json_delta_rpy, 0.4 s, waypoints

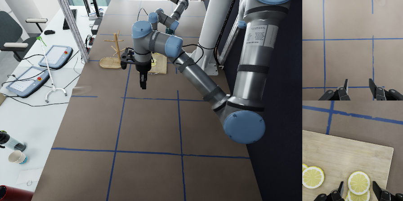R 410 -119 41, 0 0 -100, 16 -99 0, 72. L 436 547 344, 0 0 -100, -2 -100 0, 56. Camera 379 1117 999, 2 -58 -82, -100 -4 0

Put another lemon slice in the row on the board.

{"right": {"position": {"x": -0.5, "y": -1.4, "z": -12.6}, "rotation": {"roll": -0.2, "pitch": 0.1, "yaw": 0.0}}, "left": {"position": {"x": 0.2, "y": -0.1, "z": 0.0}, "grip": 0.64}}
